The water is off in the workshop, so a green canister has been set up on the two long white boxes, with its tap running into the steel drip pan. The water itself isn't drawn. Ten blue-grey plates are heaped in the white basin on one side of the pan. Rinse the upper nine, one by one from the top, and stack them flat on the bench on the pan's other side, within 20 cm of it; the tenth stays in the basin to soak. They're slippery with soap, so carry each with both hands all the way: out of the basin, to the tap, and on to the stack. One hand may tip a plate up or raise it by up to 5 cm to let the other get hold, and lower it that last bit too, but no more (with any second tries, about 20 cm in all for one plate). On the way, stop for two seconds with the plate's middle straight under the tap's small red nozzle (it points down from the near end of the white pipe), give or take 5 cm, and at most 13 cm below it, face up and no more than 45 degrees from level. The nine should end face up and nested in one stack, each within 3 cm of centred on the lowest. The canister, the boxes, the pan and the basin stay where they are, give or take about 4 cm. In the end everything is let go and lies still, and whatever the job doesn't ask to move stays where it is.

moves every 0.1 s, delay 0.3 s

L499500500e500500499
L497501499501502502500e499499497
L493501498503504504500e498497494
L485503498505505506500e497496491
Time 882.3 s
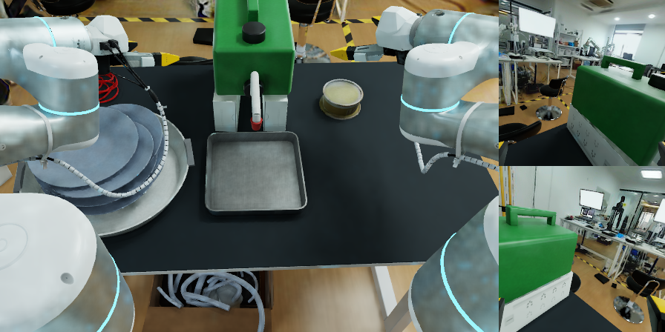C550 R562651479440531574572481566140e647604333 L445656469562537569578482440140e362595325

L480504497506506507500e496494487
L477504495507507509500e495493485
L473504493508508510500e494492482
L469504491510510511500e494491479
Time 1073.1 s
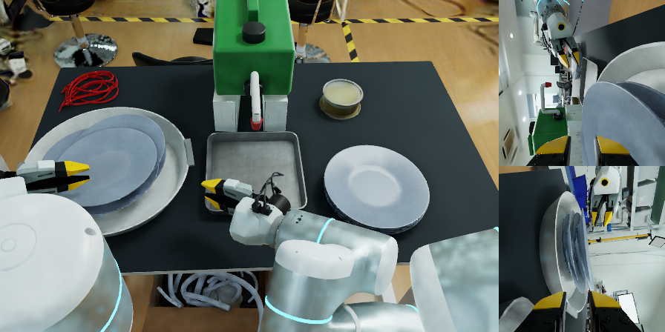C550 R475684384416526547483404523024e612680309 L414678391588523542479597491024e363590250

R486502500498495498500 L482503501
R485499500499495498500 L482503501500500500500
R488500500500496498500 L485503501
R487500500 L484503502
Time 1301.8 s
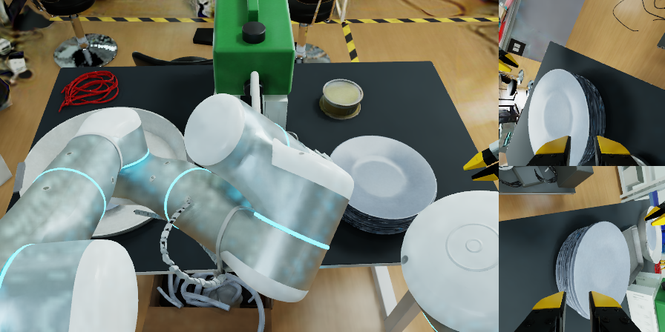C550 R616674388436576508428436527024e638543274 L542673378560576526438564454024e441647376

hold
hold
hold
hold
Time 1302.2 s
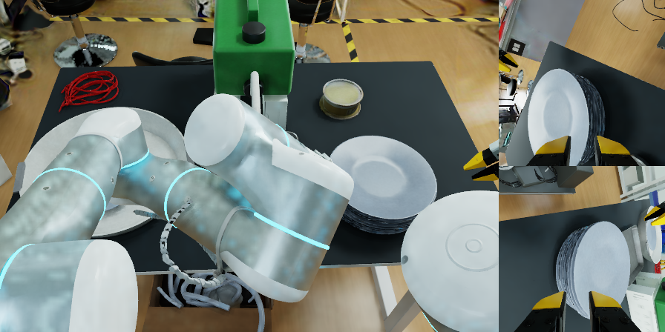C550 R616674388436576508428436527024e638543274 L542673378560576525438564454024e441647376

hold
hold
hold
hold
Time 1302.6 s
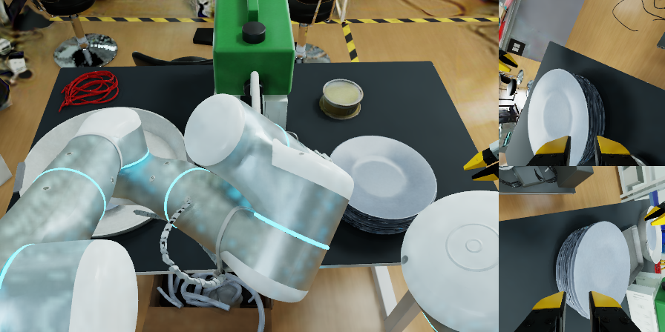C550 R616674388436576508428436527024e638543274 L542673378560576525438564454024e441647376

hold
hold
hold
hold
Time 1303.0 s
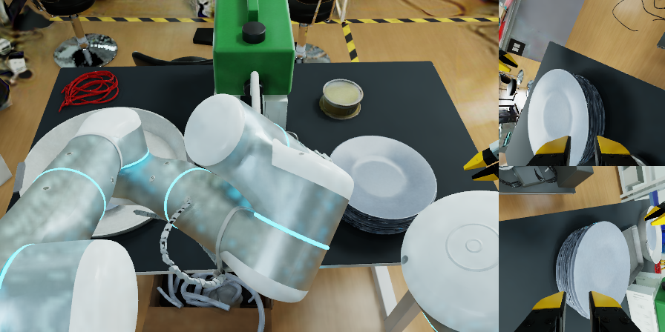C550 R616674388436576508428436527024e638543274 L542673378560576525438564454024e441647376

done
